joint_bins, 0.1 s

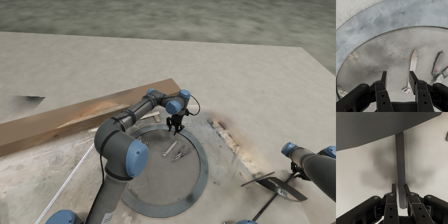R joints -130 -113 -111 -46 90 194, 332 -844 17, 0 0 -100, 82 57 0, 14. L joints -119 -138 -55 -96 92 5, 564 -62 81, -26 18 -95, -58 -82 0, 41. Camera -44 -27 977, 66 0 -75, 4 -100 3

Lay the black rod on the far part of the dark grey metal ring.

126 128 129 128 128 130 1 128 128 128 128 128 128 118
